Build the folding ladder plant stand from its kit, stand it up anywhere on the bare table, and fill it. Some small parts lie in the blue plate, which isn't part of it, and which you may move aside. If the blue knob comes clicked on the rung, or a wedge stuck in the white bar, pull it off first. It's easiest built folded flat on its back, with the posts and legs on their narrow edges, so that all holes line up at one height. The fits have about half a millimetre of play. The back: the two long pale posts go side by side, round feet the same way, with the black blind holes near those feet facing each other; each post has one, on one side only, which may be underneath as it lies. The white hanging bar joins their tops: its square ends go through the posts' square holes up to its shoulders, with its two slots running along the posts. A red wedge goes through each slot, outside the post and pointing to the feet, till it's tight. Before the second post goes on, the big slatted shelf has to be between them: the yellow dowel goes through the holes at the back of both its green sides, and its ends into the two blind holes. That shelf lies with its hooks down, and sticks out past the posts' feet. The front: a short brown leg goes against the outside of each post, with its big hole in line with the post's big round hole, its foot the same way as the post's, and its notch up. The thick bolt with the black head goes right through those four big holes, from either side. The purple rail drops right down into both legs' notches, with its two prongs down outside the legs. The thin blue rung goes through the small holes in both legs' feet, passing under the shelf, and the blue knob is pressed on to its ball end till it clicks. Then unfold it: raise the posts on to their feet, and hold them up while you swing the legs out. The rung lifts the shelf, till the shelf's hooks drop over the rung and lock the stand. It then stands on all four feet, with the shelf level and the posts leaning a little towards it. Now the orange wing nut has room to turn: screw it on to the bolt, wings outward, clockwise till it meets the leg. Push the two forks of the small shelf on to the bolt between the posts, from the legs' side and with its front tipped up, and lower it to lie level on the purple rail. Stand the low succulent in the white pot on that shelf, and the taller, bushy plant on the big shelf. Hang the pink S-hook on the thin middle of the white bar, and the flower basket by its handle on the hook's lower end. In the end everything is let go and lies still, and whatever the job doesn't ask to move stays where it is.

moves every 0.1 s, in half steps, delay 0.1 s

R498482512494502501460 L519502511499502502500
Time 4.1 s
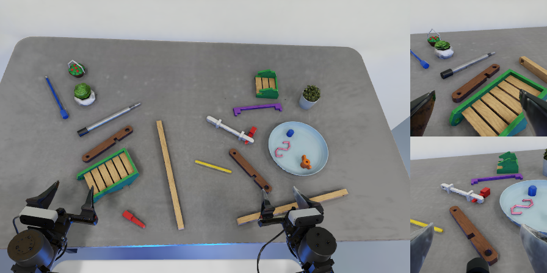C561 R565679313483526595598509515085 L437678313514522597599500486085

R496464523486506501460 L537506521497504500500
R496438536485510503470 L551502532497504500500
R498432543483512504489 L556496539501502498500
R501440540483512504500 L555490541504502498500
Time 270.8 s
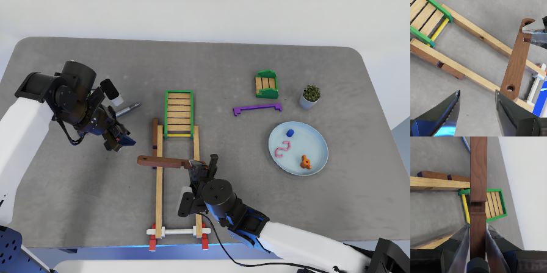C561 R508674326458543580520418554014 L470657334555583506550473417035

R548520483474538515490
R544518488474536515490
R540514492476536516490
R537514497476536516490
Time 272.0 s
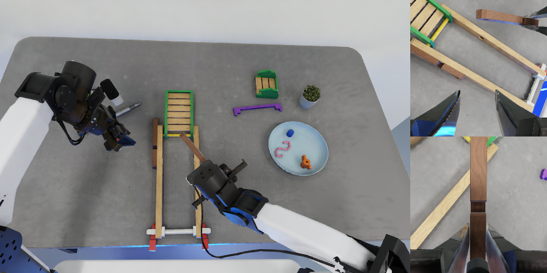C561 R522685326492574567574460554014 L470657334555583506550473417035

R507518526474534512490
R503518531474534512490
R499520533476534514490
R497520534476534514490
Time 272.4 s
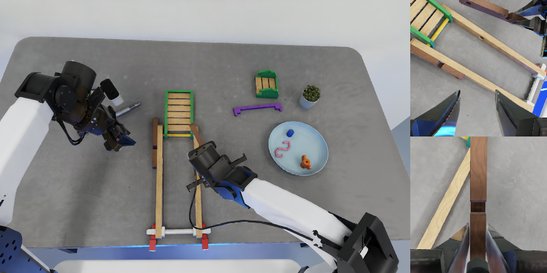C561 R522688332498584555587475542014 L470657334555583506550473417035

R496518536474534512490
R494518539474534512490
R492518538474532512490
R492520538474532512490
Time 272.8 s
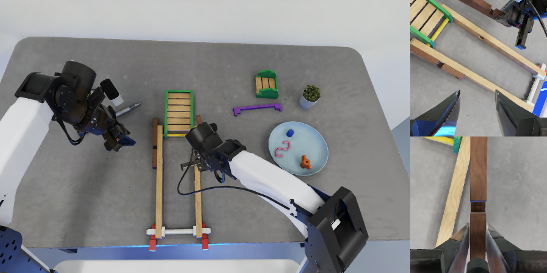C561 R520691341500591541596489525014 L470657334555583506550473417035

R492520538473532511490
R499514520482520506490
R503524505492510501490
R504528501496504499490
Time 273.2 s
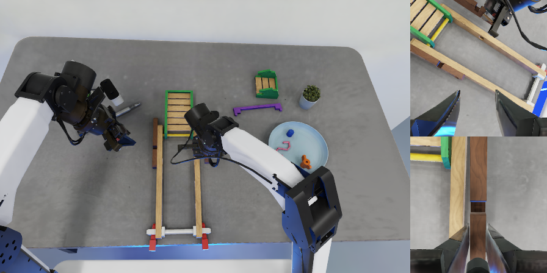C561 R518694347499596529600498510014 L470657334555583506550473417035

R503534505
R503528505498504499490
R503516505
R503514503
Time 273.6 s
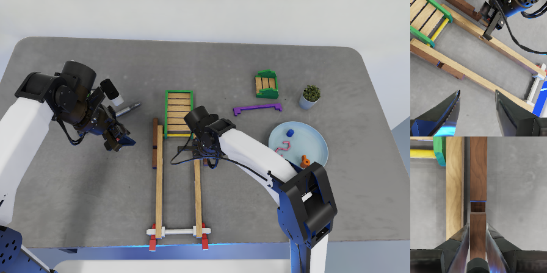C561 R518699347499596527600499507014 L470657334555583506550473417035

R503514503
R504518501
R504518501
R504518501
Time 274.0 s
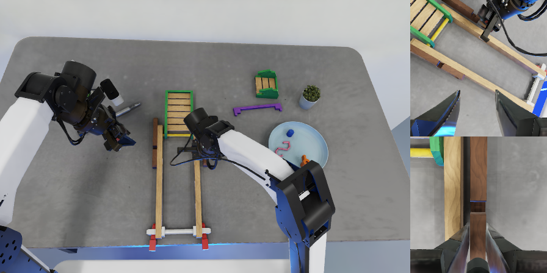C561 R517702348499596527600499507014 L470657334555583506550473417035

R506512502
R506506502
R506502502
R504504501
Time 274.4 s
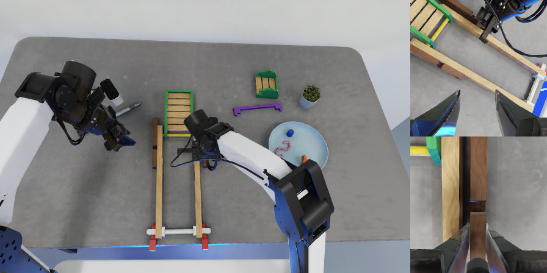C561 R517704348499596527600499507014 L470657334555583506550473417035

R504504501
R504502501
R504502501
R504502501
R504502501
R504500501
R504500501
R504500501
R504500501
R504502501
R504500501
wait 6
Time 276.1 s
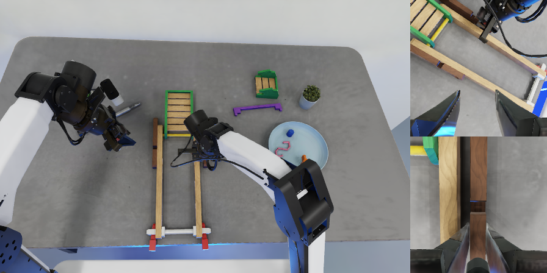C561 R518704348500596527600498506014 L470657334555583506550473417035

hold
R502504501
R503508500
R502510501
R500512500
R499508502
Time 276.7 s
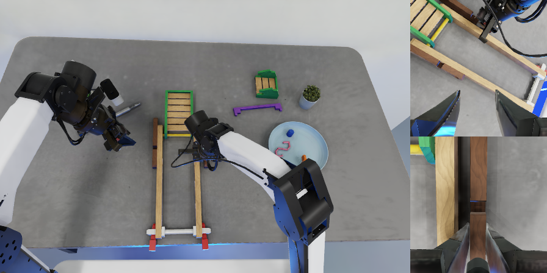C561 R518705348500596527600498507014 L470657334555583506550473417035

R500504500
R500502500500502500514
R500502500500502500506
hold
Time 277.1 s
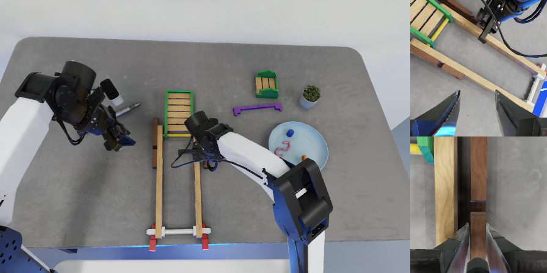C561 R518705348500596527600498506018 L470657334555583506550473417035

hold
hold
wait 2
R498486496
R498470493
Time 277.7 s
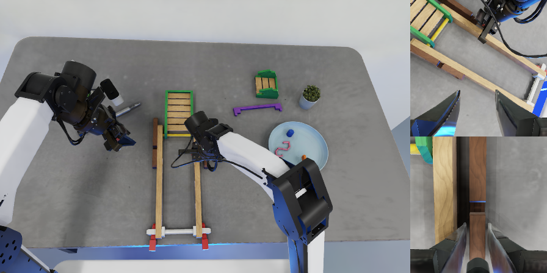C561 R519706348501596527600498506020 L470657334555583506550473417035

R494458495
R490452499
R482470509500498500540
R476486516500498500540
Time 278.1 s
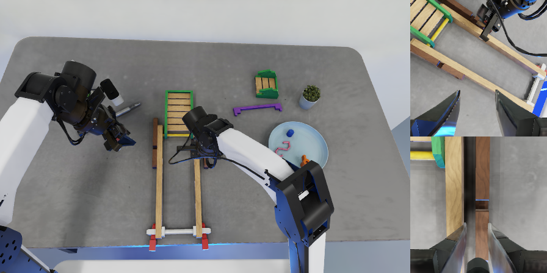C561 R517699348500596527600498506026 L470657334555583506550473417035

R475500518498500499536
R477504515496500499517
R488500508498500499506
hold
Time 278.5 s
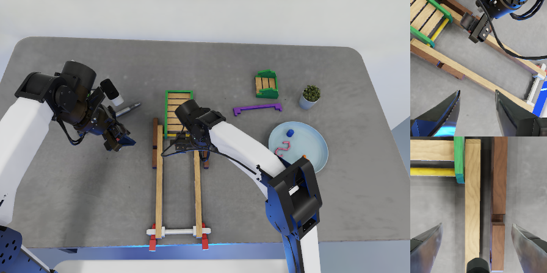C561 R512698352500596527600498506068 L470657334555583506550473417035

R500512497
R500522500
R499518502
R500516503
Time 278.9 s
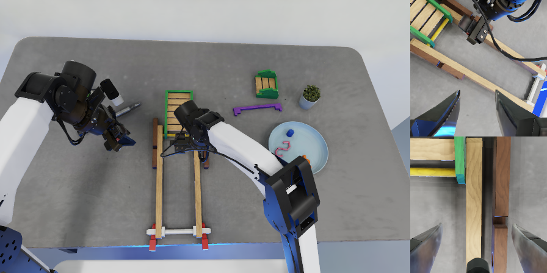C561 R512701352500596526600498506068 L470657334555583506550473417035

R500514503
R500518503
R500514503
R502514504
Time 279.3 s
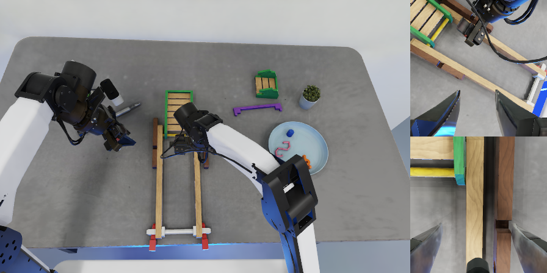C561 R512703353500596527600498506068 L470657334555583506550473417035

R502514504
R500518503
R502512501
R500506500500498500460
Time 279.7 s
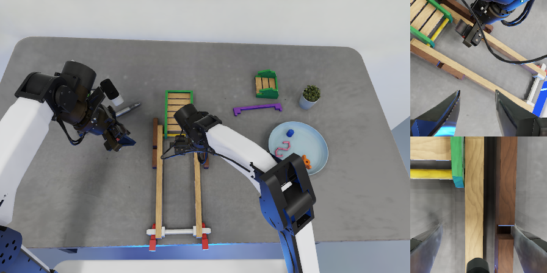C561 R512705353500596527600498506068 L470657334555583506550473417035

R500502500500498500460
R500502500499500502460
R500502500499500502464
R498502499499498502471
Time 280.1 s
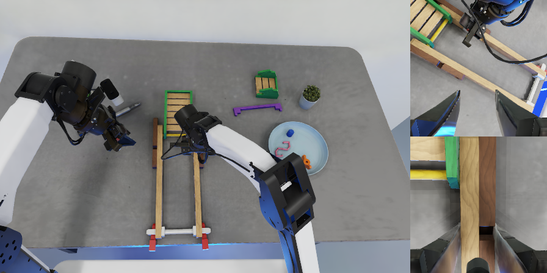C561 R512706353501596527600498506030 L470657334555583506550473417035

R498502499499498502471
R498502499499498502471
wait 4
R498502499499498502514 L485512508502500501510
L467524517504498501510
L451538524510498501506
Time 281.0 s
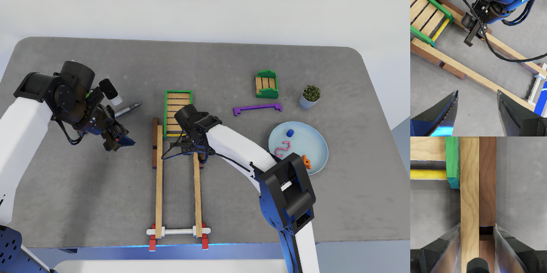C561 R512706353500596527600498506036 L469658335555583507550473418042

R500500500500500500491 L444542529513498500500
R498500499500500500490 L450536529514500499500
R498500499500500500493 L450536529513500497500
L449538530513500497500
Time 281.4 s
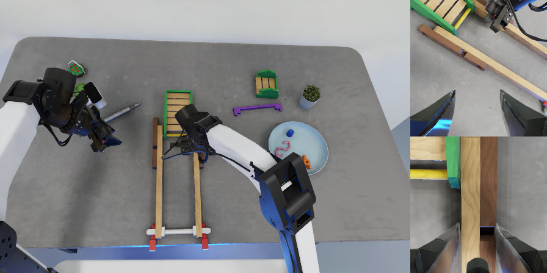C561 R512706353500596527600499507033 L458665340555583513552478418045

L445542532513498500500
L446544530513498500500
L444542529514498499500
L443542531513498497500
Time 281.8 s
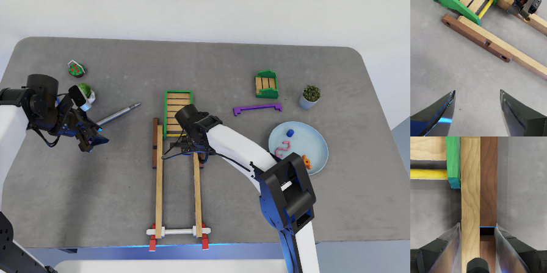C561 R512706353500596527600499507032 L448673345555581520554483418045

L443542531513500497500
L445544532513500500500
L444544529513500500500
L444542529514498499500
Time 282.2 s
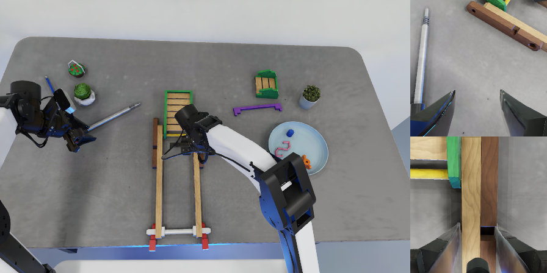C561 R512706353500596527600499507032 L437681351555579526556489418045

L444542529513498497500
L447540529511498499500
L466526519508500499500
L473520517508500499500
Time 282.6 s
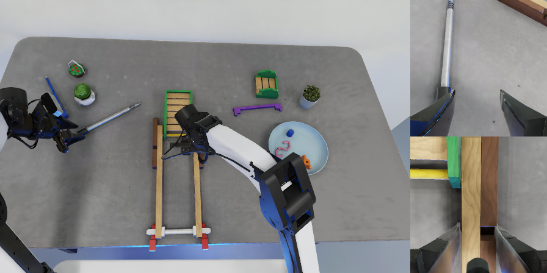C561 R512706353500596527600499507032 L426689356554577533558494419045

L473520517507500498500
L470524517506500499500
L474518515506500499500
L481514513506500499500
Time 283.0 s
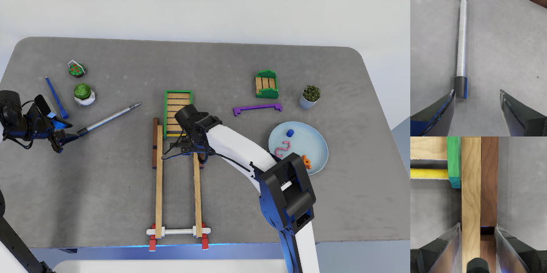C561 R512706353500596527600499507032 L421693359554576536559496419045

L488510508
L491508505
L491506505504500498500
L489508507
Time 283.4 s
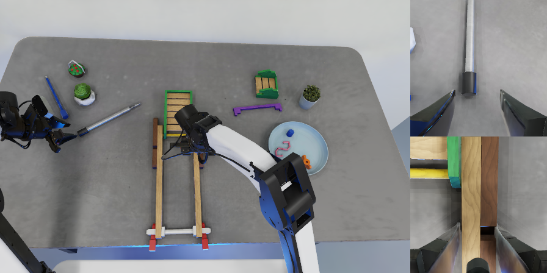C561 R512706353500596527600498507032 L418695360554575538559498419045

L489510507
L491512505503500500500
L492506504
L496504502
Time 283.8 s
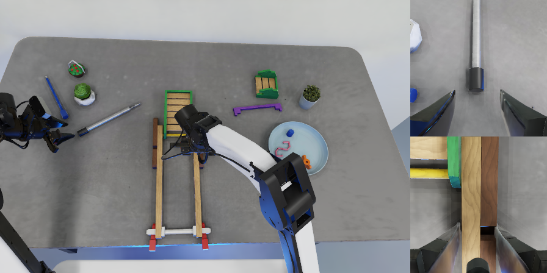C561 R512706353500596527600498507032 L416697362554574539559500419045

L501504498
L503504500
L501504498
L501504498
L501502498
L504502498
L501502498
L501502498
L503502497
L501502498
L503504500
L503502497
L510516503500502497500
L518530510
L525540513498504496500
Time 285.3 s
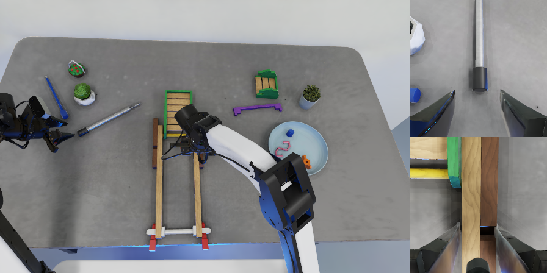C561 R512706353500596527600498507032 L416698362554574540559501419045

L528538516
L525532513
L521526512
L516522508
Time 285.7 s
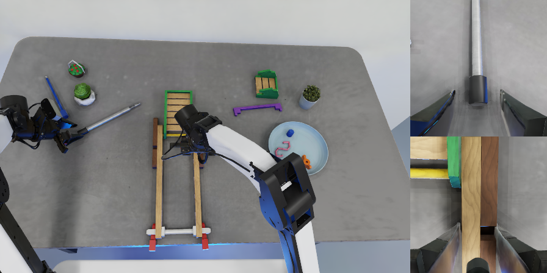C561 R512706353500596527600498507032 L421704365556573539557500418045

L515522507
L507516504497500500494
L503510500497500500494
L498506499
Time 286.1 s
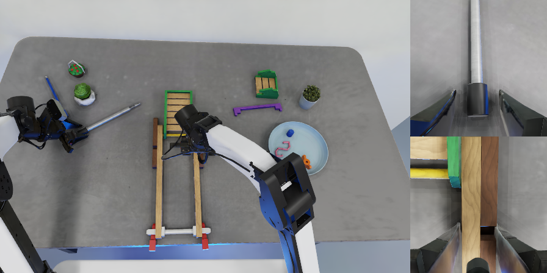C561 R512706353500596527600498507032 L423707367556573539557499418042

L500504497
L500504497
L500506497
L500506497499498502460
L500504497499498502460
